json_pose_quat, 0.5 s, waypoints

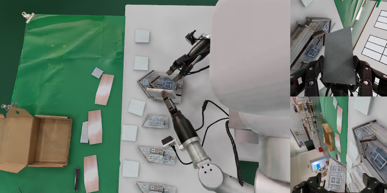R 181 -147 145, 66 70 -27, -41 3 -91, 96. L 198 -57 163, 41 -81 -43, 46 -22 86, 62. Camera 279 105 990, 2 -18 -98, -100 -9 0
{"right": {"position": [0.181, -0.147, 0.145], "rotation": [0.588, -0.684, 0.411, -0.132], "gripper": 0.096}, "left": {"position": [0.198, -0.057, 0.163], "rotation": [0.533, 0.781, 0.324, 0.040], "gripper": 0.062}}

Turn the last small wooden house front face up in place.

{"right": {"position": [0.230, -0.093, 0.145], "rotation": [0.611, -0.634, 0.465, -0.096], "gripper": 0.097}, "left": {"position": [0.208, -0.072, 0.161], "rotation": [0.544, 0.768, 0.337, 0.037], "gripper": 0.047}}
